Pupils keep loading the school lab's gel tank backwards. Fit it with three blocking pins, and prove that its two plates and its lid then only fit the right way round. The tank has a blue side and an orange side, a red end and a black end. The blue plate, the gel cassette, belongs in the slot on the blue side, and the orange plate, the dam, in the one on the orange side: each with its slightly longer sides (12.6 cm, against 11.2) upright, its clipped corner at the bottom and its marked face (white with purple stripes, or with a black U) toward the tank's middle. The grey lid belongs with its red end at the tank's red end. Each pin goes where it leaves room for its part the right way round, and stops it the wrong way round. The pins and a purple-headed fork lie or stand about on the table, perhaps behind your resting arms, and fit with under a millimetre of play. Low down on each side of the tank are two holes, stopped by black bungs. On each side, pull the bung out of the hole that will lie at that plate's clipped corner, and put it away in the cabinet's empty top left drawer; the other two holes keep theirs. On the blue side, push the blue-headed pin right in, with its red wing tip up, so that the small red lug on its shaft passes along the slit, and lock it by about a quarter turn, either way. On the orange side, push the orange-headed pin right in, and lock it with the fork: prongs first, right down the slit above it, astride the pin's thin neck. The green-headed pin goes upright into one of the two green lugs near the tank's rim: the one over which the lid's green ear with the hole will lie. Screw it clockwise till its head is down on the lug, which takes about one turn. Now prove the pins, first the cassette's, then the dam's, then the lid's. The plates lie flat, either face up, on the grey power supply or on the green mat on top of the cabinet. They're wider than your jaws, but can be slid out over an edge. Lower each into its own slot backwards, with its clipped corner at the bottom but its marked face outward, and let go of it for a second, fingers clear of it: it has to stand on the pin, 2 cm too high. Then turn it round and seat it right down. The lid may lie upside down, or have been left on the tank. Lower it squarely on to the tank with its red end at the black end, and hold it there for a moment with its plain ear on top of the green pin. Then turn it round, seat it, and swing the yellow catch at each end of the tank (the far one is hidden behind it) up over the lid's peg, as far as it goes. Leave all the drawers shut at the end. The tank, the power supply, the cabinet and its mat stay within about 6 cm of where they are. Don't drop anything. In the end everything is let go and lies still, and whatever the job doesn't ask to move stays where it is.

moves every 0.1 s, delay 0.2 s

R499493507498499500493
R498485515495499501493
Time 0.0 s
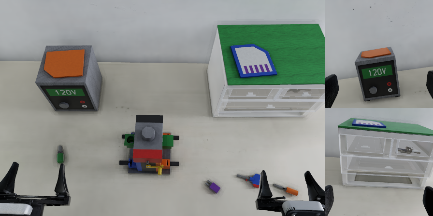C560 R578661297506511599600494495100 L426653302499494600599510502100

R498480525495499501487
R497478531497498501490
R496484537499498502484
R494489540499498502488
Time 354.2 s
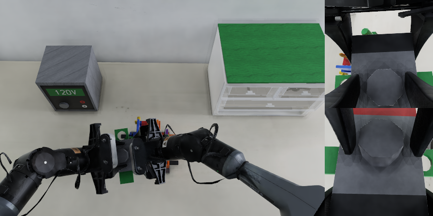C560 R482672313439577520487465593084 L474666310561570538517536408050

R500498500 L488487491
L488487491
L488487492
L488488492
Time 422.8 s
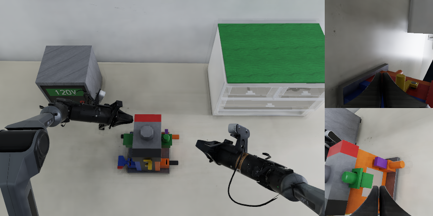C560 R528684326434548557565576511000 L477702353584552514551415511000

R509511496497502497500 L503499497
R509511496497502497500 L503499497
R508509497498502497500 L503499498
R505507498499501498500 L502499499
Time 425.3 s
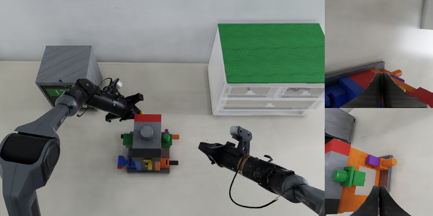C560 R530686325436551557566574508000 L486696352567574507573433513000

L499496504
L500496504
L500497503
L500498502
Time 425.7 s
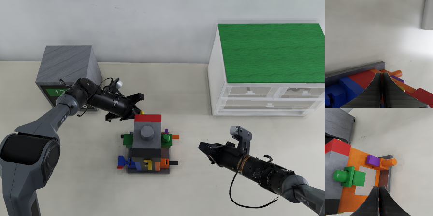C560 R530686325436551557566574508000 L486696353566574508573433513000

hold
hold
hold
L501499499499500503500
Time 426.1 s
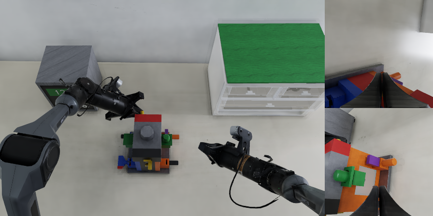C560 R530686325436551557566574508000 L486695354566574510573433512000

L503498499499500505500
L505497500499500505500
L507495502500500503500
L508494502
L509494502
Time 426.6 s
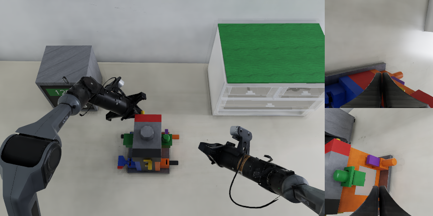C560 R530686325436551557566574508000 L487695353562578509577437514000

L509495502
L509496502
L507497501
L506497501
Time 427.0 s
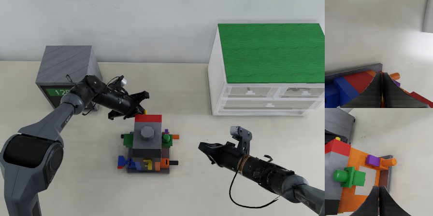C560 R530686325436551557566574508000 L488694353562578509577438514000

L506497501
L506497500
L506498500
L506498501
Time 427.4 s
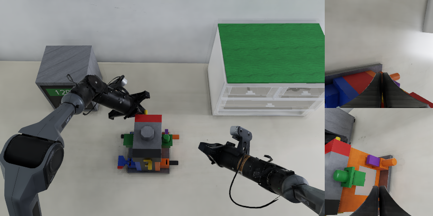C560 R530686325436551557566574508000 L488694353561578509577438514000

L505497501
L500500500500500500500
L500500500
hold
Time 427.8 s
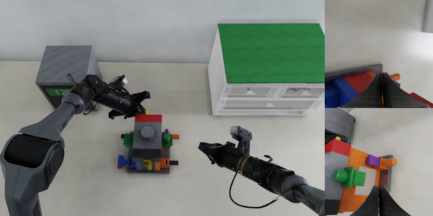C560 R530686325436551557566574508000 L489694353561579509578438513000

hold
R495491504502499501500 L491497503
R490483508505498502500 L482494506
R483468516510496503528 L475482505502500501500
R478456522514495504528 L470472502503500503500
R474449525516494505540 L471462484508502507537
R473447524516494505540 L475457468513503511537
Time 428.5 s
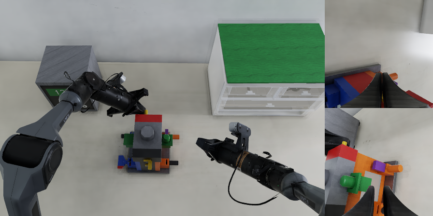C560 R527680330434546559565575515025 L486689355562578510577437511000

R478457518513495504540 L479464461513503511540
R484468512509497503540 L483475465511502510540
R489479507506498502529 L485485473509501508540
R491483505505498502514 L486491479507500507526
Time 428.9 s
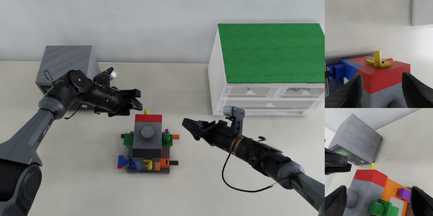C560 R520667337429534562561574529086 L481674344556581519582443499061

R493487504504498501500 L487496487505500506510
R494490502503498501500 L488498490504500505514
R495493501 L488499491504499504513
R495495500 L489500491503499504506
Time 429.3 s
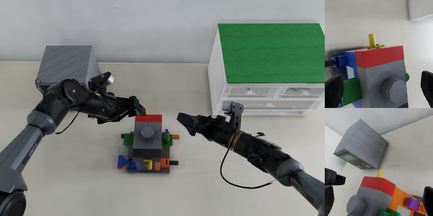C560 R519664339428531562560574532099 L479669338553582524585447493093

R496496500 L489500493503499504500
R496496500 L489501494503499504500
R497496500 L489501494502499503500
R497497500 L490501494502499503500
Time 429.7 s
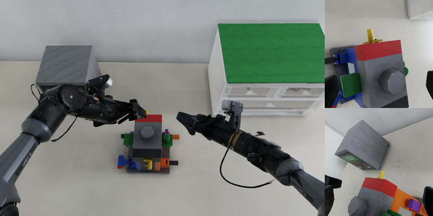C560 R519663339428530562559574533099 L478667335551581527586449490099

R498499500 L490502495502499503500
L490504498501498503500
L490506500501498503500
L491506501500498503500
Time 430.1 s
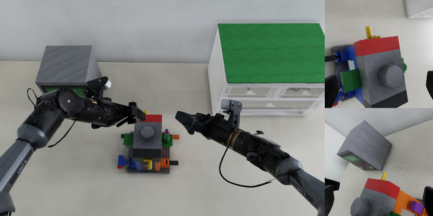C560 R518663339427530562559573534099 L478666333551581528586450488099

L491506501
L491506502
L491506502
L492505502
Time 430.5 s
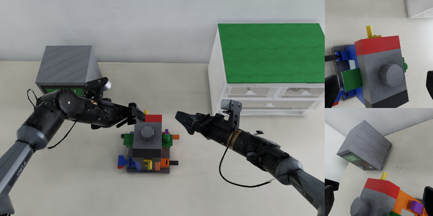C560 R518663339427530562559573534099 L478666333550582529586451488099

L495504501
L496502501
L498501501
hold
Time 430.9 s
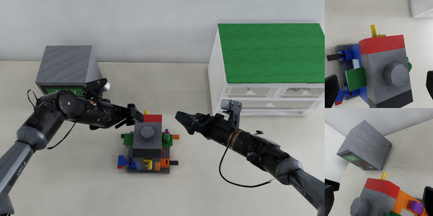C560 R518663339427530562559573534099 L476667333548582529587452489099

hold
hold
hold
hold
